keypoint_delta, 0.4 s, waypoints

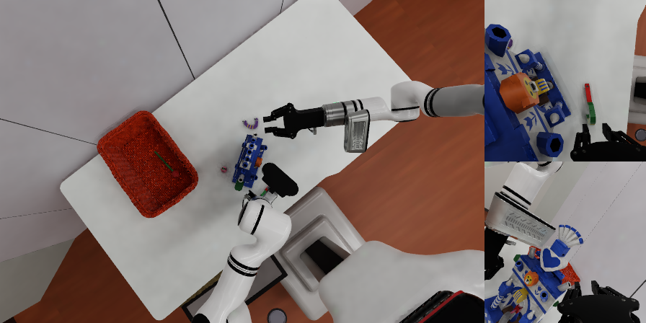R 67 603 152, -98 15 -11, -18 -61 77, 23. L 48 761 -53, 5 100 5, 74 0 -67, 28. Camera 825, 0 100 9, 100 0 0

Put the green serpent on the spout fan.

R500500500501503497499497504 L503536503502500498495499503
